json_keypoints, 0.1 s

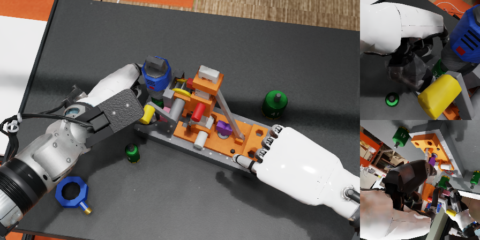R 313 -99 130, 32 56 -76, 14 77 62, 30, tips 11 82 183, 0 127 183, -11 82 116, -28 85 117, -46 87 119. L 430 48 75, 20 -70 -69, -96 -28 0, 39, tips 6 -75 185, -4 -132 182, -16 -84 118, -33 -83 117, -51 -87 118. Camera 93 -33 765, 40 6 -91, 14 -99 0
{"right": {"points": [274.3, -165.7, 221.7, 309.8, -118.1, 114.4, 316.7, -79.3, 145.7], "thumb": [10.6, 81.6, 183.2], "index": [-0.3, 127.1, 182.7], "middle": [-10.7, 82.2, 116.2], "ring": [-28.1, 84.6, 116.9], "little": [-46.0, 86.9, 118.8]}, "left": {"points": [405.4, 132.0, 157.6, 401.4, 40.1, 75.1, 458.0, 56.6, 75.0], "thumb": [5.7, -75.4, 185.3], "index": [-4.0, -131.9, 181.7], "middle": [-15.7, -83.5, 118.1], "ring": [-33.0, -83.1, 116.6], "little": [-50.8, -86.7, 117.7]}}

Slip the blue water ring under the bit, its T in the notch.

{"right": {"points": [274.4, -165.7, 221.7, 309.6, -119.9, 113.1, 317.0, -77.6, 147.1], "thumb": [10.6, 81.7, 183.2], "index": [-0.3, 126.4, 182.6]}, "left": {"points": [402.0, 143.8, 155.0, 393.9, 50.8, 72.4, 458.6, 69.7, 72.3], "middle": [-15.6, -83.6, 117.9]}}
